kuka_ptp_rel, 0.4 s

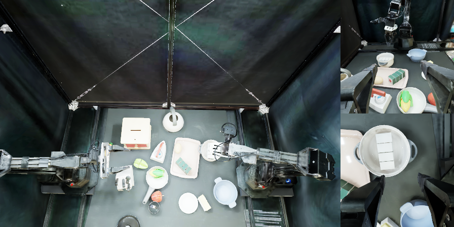R joints -17 -24 44 -16 68 90, 107 -269 144, 26 -3 -97, -17 -99 -1, 49. L joints 7 -53 74 5 -22 -4, 32 179 277, 8 -100 1, -100 -8 -1, 68. Camera -216 9 1257, 43 -1 -90, 1 -100 2

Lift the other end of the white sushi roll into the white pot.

R: PTP_REL {A1 -0.06, A2 -0.05, A3 -0.02, A4 0.02, A5 0.08, A6 -0.14}
R: GRIP(49.0)
